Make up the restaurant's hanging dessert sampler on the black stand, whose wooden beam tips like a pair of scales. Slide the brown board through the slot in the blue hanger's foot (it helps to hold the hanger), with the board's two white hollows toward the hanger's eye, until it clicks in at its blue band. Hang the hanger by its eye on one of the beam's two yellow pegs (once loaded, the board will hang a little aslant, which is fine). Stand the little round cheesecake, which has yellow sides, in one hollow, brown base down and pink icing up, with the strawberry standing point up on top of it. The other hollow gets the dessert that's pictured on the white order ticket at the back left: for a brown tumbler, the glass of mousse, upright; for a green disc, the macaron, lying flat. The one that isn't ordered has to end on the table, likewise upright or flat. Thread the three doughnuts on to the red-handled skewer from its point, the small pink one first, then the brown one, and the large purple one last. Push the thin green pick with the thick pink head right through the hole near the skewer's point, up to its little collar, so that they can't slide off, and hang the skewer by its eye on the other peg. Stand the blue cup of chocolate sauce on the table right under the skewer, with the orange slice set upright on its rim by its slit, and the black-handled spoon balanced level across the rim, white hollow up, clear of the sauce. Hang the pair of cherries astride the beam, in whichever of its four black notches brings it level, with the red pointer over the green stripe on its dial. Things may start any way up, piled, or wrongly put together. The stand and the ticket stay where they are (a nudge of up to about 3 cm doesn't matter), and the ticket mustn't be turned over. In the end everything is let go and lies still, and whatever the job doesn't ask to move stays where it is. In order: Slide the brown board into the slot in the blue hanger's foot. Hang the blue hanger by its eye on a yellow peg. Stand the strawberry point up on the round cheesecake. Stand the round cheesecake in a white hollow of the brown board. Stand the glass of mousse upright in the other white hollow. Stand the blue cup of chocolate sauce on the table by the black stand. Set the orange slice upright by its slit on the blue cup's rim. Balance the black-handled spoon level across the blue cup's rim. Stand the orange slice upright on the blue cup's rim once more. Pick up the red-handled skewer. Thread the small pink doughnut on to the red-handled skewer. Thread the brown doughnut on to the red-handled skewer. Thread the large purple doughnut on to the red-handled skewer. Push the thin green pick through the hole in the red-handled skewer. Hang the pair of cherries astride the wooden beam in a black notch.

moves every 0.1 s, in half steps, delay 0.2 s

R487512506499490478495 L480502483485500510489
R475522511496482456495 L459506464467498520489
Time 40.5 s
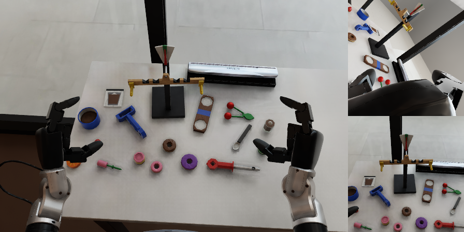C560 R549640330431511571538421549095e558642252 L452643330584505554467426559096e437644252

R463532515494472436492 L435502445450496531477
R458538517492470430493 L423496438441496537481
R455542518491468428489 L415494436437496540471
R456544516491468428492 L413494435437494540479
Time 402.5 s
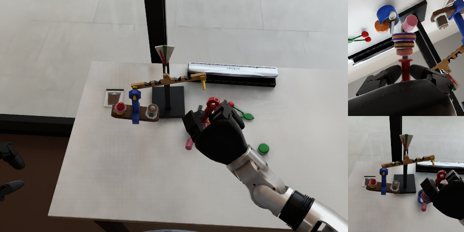C560 R515636332489541591409459508013e566631267 L419646302556581515488490599024e420608232

R496504507526470476492 L495500497
R498504508524470475492e505474524 L495500497
R499504509524472475492e504472525 L495500497
R500506507524472475492 L495500497
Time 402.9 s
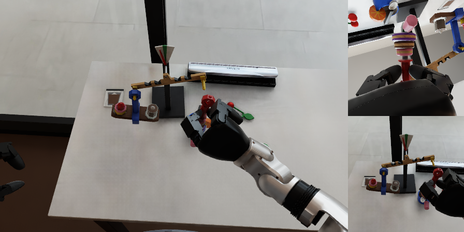C560 R514635333477527593405473484013e567628271 L419646302556581515488491599024e420608232

R502508520518480481492 L495500497
R505506535514486485492 L495500497
R504506528507494492492 L495500497
R507508516 L496500500
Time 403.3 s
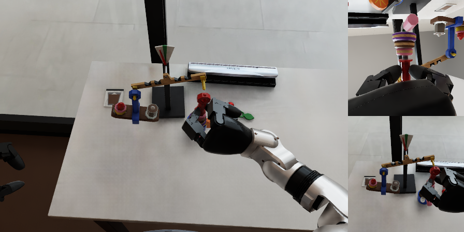C560 R513635335464518592407489466013e566625275 L419646302556581514488491599024e420608232

R507506504
R505504503
R503502502
R503502502
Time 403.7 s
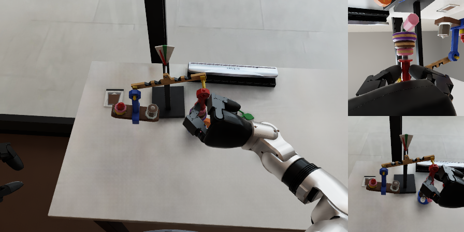C560 R513635338463517591407492464013e565625278 L419646301556582515488491599024e420608232

hold
hold
R503500502
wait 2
R501500505
R498500511
R499500513
R501500514
R503500515e495488516
R501500514e495486516
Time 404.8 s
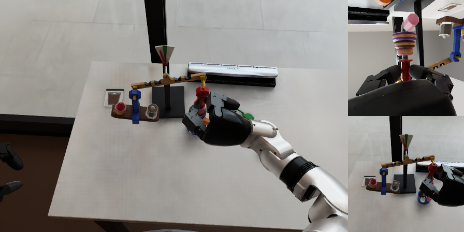C560 R513636339463517591407492464013e564625279 L418646301556582515488491599024e420608232

R504500509
R504502505
R502500504
R502500504
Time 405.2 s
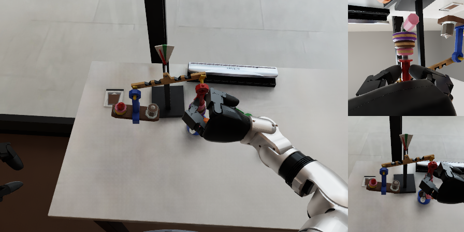C560 R513636341463517591407493463013e563623281 L418646301556582515488491599024e420608232

hold
hold
hold
hold
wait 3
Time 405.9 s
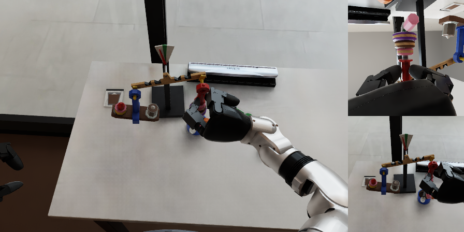C560 R513636341463517591407492464013e563623281 L418646301556582515488491599024e420608232

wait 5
R501502503
R501504505
R502504508
R501504510
R500502507
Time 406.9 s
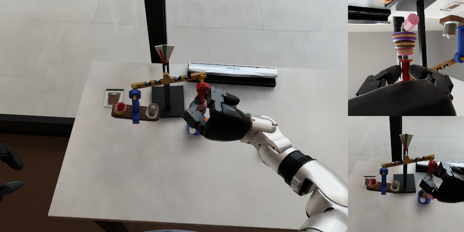C560 R513636342463517592407492464013e562624281 L418646301556582515488491599024e420608232

R501502503
hold
hold
R502502504
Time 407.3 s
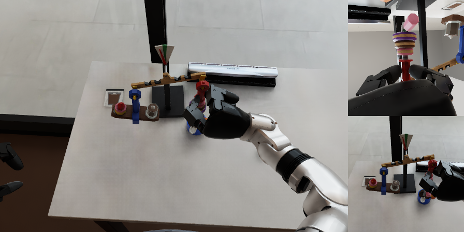C560 R513636343463517592407492464013e561624282 L418646301556582515488491599024e420608232

R502502508
R502502513
R501502514498500499492
R501500510
R502500504
hold
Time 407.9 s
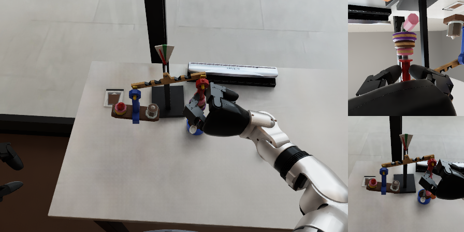C560 R513636345463517591407492464013e560624283 L418646301556582515488491599024e420608232

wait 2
R500502500
R498506499
R498506499
R500506500
R501506498
R501506498
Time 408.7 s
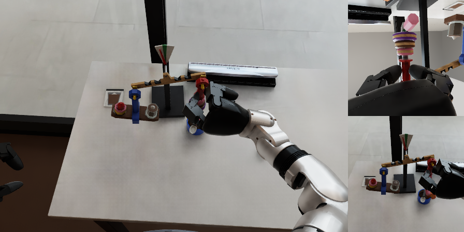C560 R513636345463517591407492464013e560624283 L418646301556582515488491599024e420608232

R501504498
R501504498
R501504498
R501504498
R500504500
R500504500
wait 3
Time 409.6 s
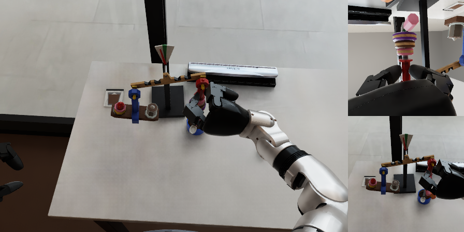C560 R513637345463518591407492464013e560624283 L418646301556582515488491599024e420608232

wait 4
R498500499500500500540
R498500499500500500540
R498500499500500500532
R498500499500498500520
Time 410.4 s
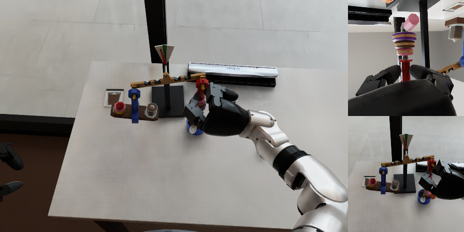C560 R513637345463518591407492464020e560624283 L418646301556582515488491599024e420608232

R498500499500498500513
R500500500500500500509
R502500501500500500507
R502500501500500500506
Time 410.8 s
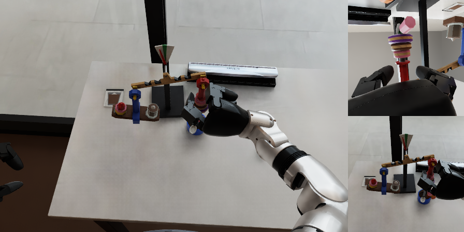C560 R513637345463517591407492464039e559624283 L418646301556582515488491599024e420608232

R502500501500500500506
R502500501500500500505
R502500501500500500505
R500500500500500500505
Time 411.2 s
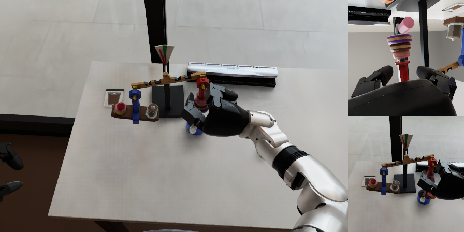C560 R513637345463517591407492463041e559624283 L418646301556582515488491599024e420608232

R500498500500500500505
R500498500500500500505
R500498500500500500505
R500500500500500500505
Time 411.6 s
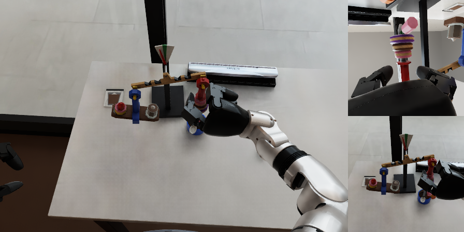C560 R513637345463517591407492463041e559624283 L418646301556582515488491599024e420608232

R500500500500500500505
R500500500500500500505
R507502483
R516506465
R519508451
R515508446
R517510452494508503500
R521514457484516507500
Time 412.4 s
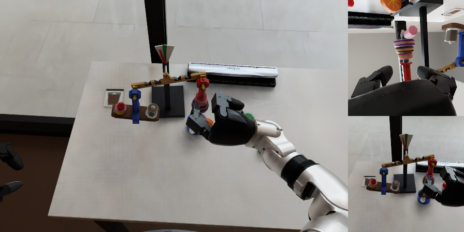C560 R516639339463518591407492464042e564624279 L418646301556582515488491599024e420608232

R523518476469530514500
R527522493456542520500
R527524505449552523496
R532526505446554521500
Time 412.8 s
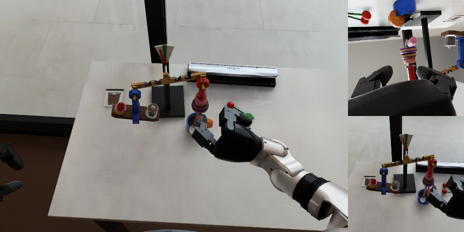C560 R520642333474528592404485478042e569624272 L418646301556582515488491599024e420608232

R530528504445552523500e506494494
R532528505445552523500e504494500
R530532504445554523500
R531532502445554523500
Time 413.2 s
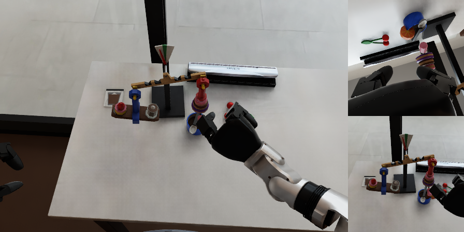C560 R526647335498554584406471516042e570624270 L418646301556582515488491599024e420608232

R530528504446554521495
R532526505447554522495
R531526507447554522495
R532526505447554522500
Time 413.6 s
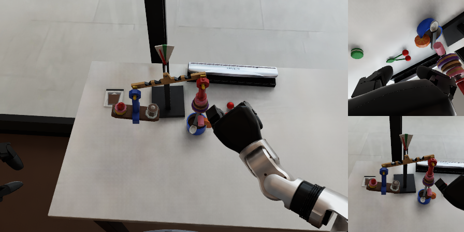C560 R532653335513580559422472555041e569624271 L418646301556582515488491599024e420608232

R534524506448550521500
R532524505452548518500
R521516503471532511500
R512506503488516505500
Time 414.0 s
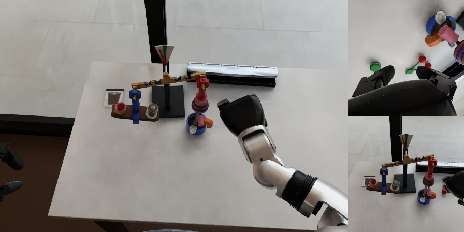C560 R537657336515595526446486583038e567626274 L418646301556582515488491599024e420608232

R508500502
R503496502
R503496502
R501496503
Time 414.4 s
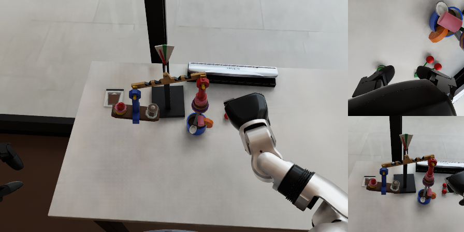C560 R538659336514598515455492589038e565626276 L418646301556582515488491599024e420608232

R501496503
R501496503
R501496503
R501496503
R501496503
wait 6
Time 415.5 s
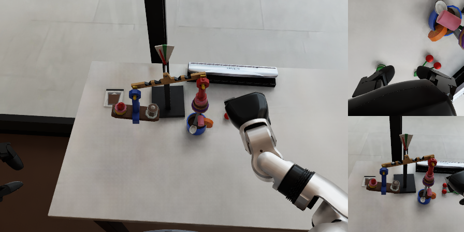C560 R539659337514598516456492589038e565626276 L418646301556582515488491599024e420608232

R496512523
R489524547
R485536561
R490544557494498499500
R495542548494498499500
R500530528
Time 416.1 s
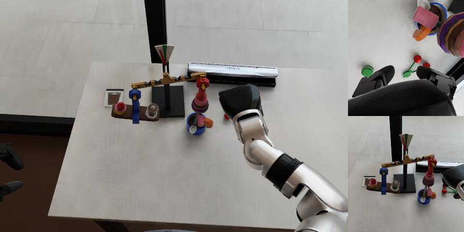C560 R536661344513597518455490589038e560627281 L418646301556582515488491599024e420608232

R502530517
R499530513
R496532514
R499524509
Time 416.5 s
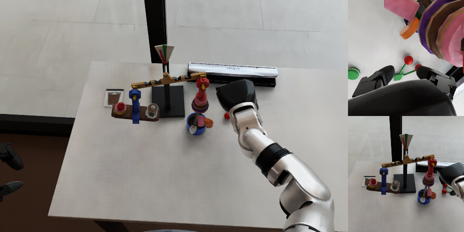C560 R535666351514598516455491589038e554627286 L418646301556582515488491599024e420608232

R501520503
R500520500
R498520499
R498522499
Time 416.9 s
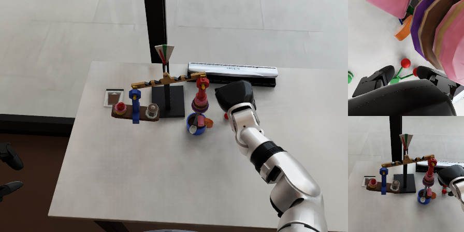C560 R536670353514598516455492589038e550628287 L418646301556582514488491599024e420608232

R497520501
R497518501
R498510499
R497506498
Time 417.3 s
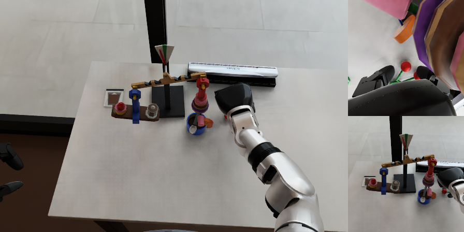C560 R536673353514598516455492589038e548629287 L418646301556582514488491599024e420608232

R495502497
R495502497
R497502498
R499504497
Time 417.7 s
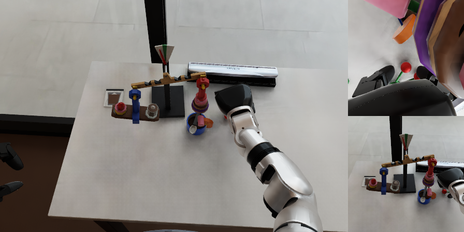C560 R536673353514598516455492589038e548629287 L418646301556582514488491599024e420608232

R499506497
R499504497
R499504497
R497504498
R497504498
